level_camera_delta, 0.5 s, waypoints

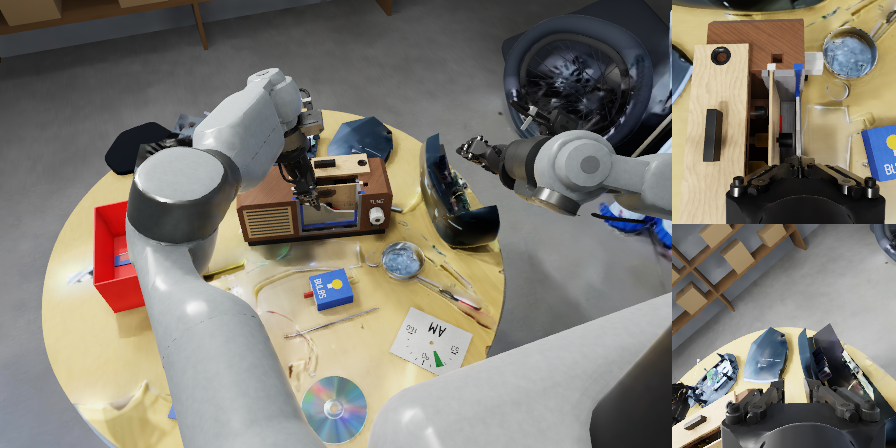R 241 635 665, -23 62 75, 87 47 -13, 23. L -38 779 654, 27 96 3, 12 0 -99, 4. Camera 891, 0 79 62, 100 0 0

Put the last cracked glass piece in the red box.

R500500500500500500501 L500389502500500500496
